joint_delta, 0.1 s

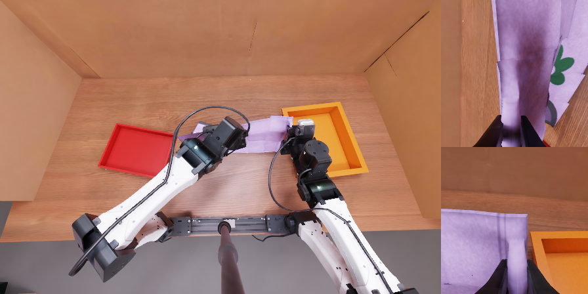R joints 10 50 28 2 9 -3, 326 -225 228, 94 -1 -35, 2 -99 10, 11. L joints -45 85 73 -45 -24 47, 311 37 229, 64 -7 -76, -76 -13 -63, 11. Camera 63 32 796, 33 -1 -94, -2 -100 0

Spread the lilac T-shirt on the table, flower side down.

R502583636501511441489 L542508554555480557489
